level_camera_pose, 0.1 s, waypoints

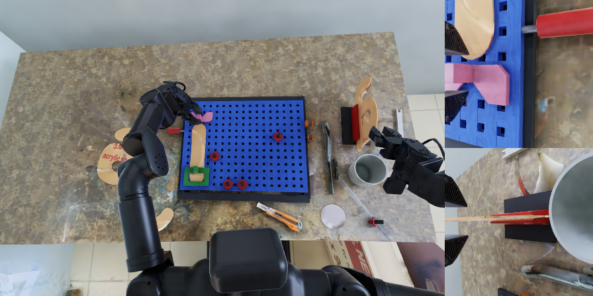R 458 912 318, 4 72 70, -100 -3 9, 33. L -206 1075 464, 35 94 -2, 3 1 100, 42. Camera 1127, -9 95 28, 100 9 0
R615728330504572570400497509033 L448769366535594498503501600042

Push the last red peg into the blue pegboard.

R618723326504573569402490515041 L447766366536593498503500600043
